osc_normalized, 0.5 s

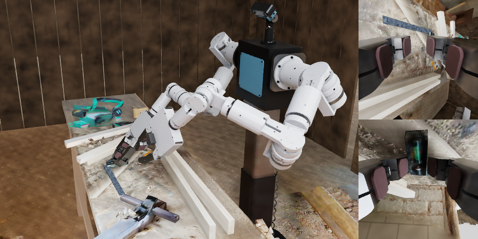R 717 -139 20, 64 -4 -77, 4 100 -2, 42. L 665 143 173, 28 -68 -68, 2 -71 71, 41. Camera 1034 1613 878, -32 -88 -34, -94 34 0

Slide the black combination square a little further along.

[0.120, 0.077, 0.000, 0.000, 0.000, 0.000, 0.20, 0.000, 0.000, 0.000, 0.000, 0.000, 0.000, 0.21]
